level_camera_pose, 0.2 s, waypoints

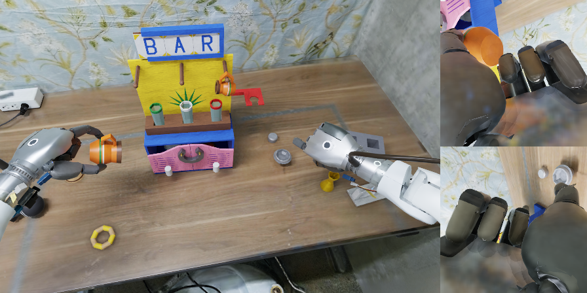R 238 614 426, 13 75 65, 66 43 -62, 52, tips -59 -129 237, -58 -194 238, -22 -139 139, -2 -145 133, 13 -153 127. L -286 556 372, 40 84 36, -20 -31 93, 57, tips -58 137 219, -60 210 220, -21 150 135, -3 156 125, 14 163 110. Camera 793, 0 82 58, 100 0 0
R559653356513575565566543438052t500500500i500500500m500500500r500500500l500500500 L429639343540584536480469593057t500500500i500500500m500500500r500500500l500500500

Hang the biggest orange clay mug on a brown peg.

R563659353515566574573543447055 L433636347549578539479467592014
